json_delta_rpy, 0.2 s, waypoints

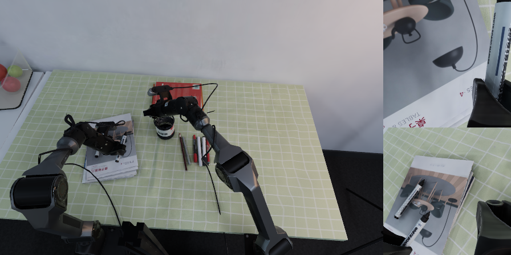R 448 155 175, 30 68 -67, 60 -68 -42, 14. L 302 264 89, 19 -34 -92, -12 -94 32, 14. Camera -98 -43 910, 55 3 -83, 8 -100 2

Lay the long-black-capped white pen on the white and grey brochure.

{"right": {"position": {"x": 11.9, "y": -28.9, "z": -28.7}, "rotation": {"roll": -8.3, "pitch": -3.2, "yaw": -0.8}, "grip": 0.00}, "left": {"position": {"x": 16.4, "y": 37.7, "z": -5.4}, "rotation": {"roll": 9.8, "pitch": 5.2, "yaw": 3.4}, "grip": 0.00}}
